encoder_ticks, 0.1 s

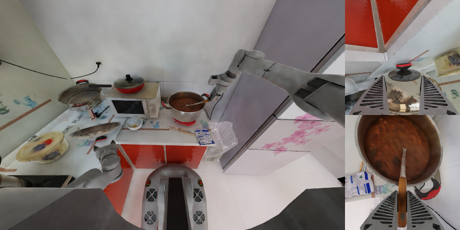R joints 1 -50 -65 -78 -6 -30 74, 554 -280 264, 33 16 -93, 94 -13 31, 21. L joints 98 58 23 -120 124 3 -77, 262 490 85, 63 64 -44, -59 76 27, 91. Base. Camera -102 24 684, 75 -1 -67, 0 -100 1
2059,1481,1312,1156,1983,1706,2889,21,3167,2706,2314,688,3456,2086,1172,91,0,0,2048

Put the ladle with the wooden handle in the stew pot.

2063,1486,1304,1163,1985,1704,2874,0,3167,2706,2314,688,3456,2086,1172,92,0,0,2048
